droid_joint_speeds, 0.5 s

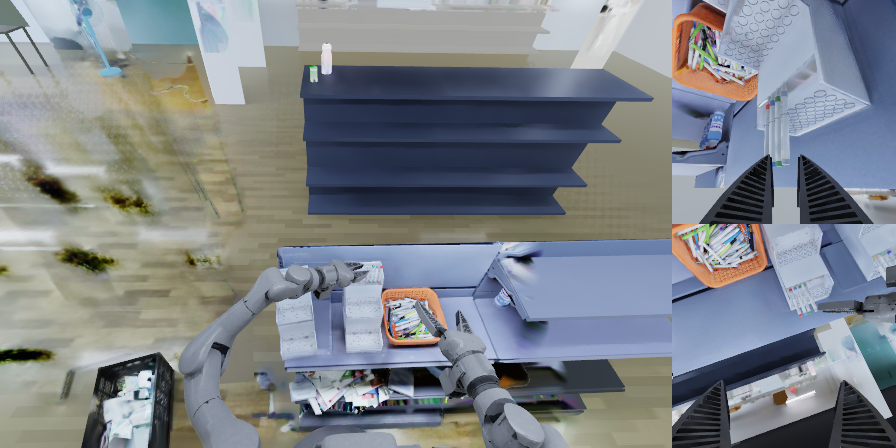R joints -112 -56 125 -166 -3 21 66, 347 -260 547, 93 3 -36, 10 94 32, 119. L joints -13 42 49 -111 100 -58 -5, 615 -95 372, 49 -71 -51, 83 56 1, 27. Camera -58 57 1309, 70 -5 -71, -5 -100 2

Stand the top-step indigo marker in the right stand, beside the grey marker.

[0.00, 0.00, 0.00, 0.00, 0.00, 0.00, 0.00, 0.01, 0.25, 0.80, -0.35, -0.29, -0.07, 0.15, 0.46, 0.76]
